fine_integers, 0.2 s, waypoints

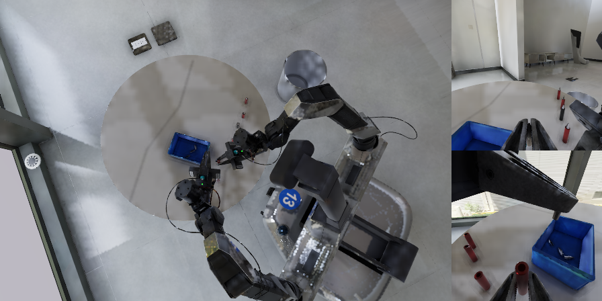R 407 49 511, 55 59 -59, 73 -68 1, 11. L 450 56 578, 40 -85 -33, -90 -43 1, 5. Camera 313 165 1508, 9 -16 -98, -86 -51 0
40678,4931,51113,-23051,-10111,-11800,1090,44994,5623,57849,18259,-11464,12824,484

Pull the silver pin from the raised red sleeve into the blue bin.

39962,5243,50386,-23135,-9861,-11830,0,47343,5119,57391,19110,-11574,12455,0
